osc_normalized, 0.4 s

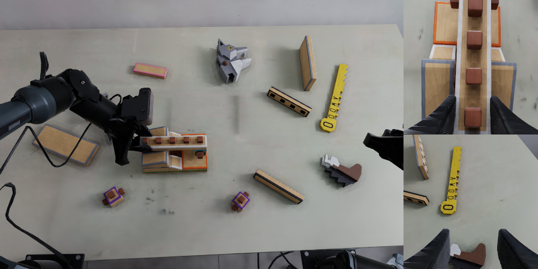R 224 -385 235, 69 -25 -68, -35 -94 0, 41. L 288 109 97, -6 -49 -87, -100 -2 8, 31. Camera 4 0 717, 44 -3 -90, -2 -100 2

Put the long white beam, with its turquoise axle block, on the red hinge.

[0.000, -0.001, -0.002, 0.001, -0.003, 0.005, 0.15, -0.009, 0.001, -0.018, -0.001, -0.070, -0.003, 1.00]
